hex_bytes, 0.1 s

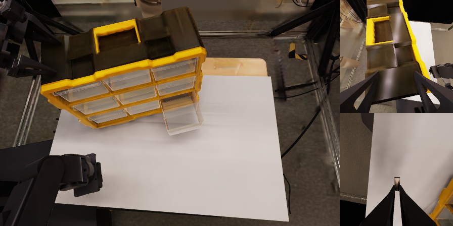R -267 634 35, 0 100 -1, -25 1 97, 10. L -298 373 289, 67 74 4, 7 0 -100, 80. Camera 703, -6 93 35, 100 7 0

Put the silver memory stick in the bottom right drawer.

7FD7FB805800800800F2B800800800800800800331
